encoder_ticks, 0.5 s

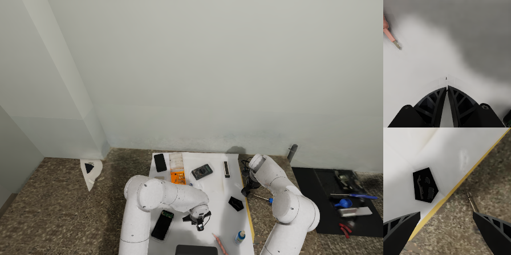R joints 43 -68 -82 -79 95 39 46, 475 -301 135, 1 0 -100, 71 -70 1, 79. L joints 142 91 -129 -107 -38 -1 -39, 317 -3 39, 0 0 -100, -30 95 0, 13. Camera -75 16 1179, 70 3 -71, 6 -100 2
2541,1276,1114,1150,3133,2493,2568,79,3662,3083,577,826,1619,2042,1603,13

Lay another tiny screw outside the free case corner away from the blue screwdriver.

2541,1276,1114,1150,3133,2493,2568,80,3694,3101,585,827,1627,2066,1628,12
